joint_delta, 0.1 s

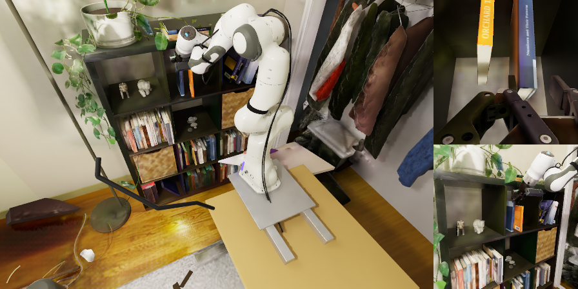R joints -15 -2 28 -126 -50 165 60, 651 168 595, 72 -4 -69, 6 100 1, 43. Camera -646 505 1211, 65 -29 -70, -40 -92 0

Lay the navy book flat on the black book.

R498547501535438487545499
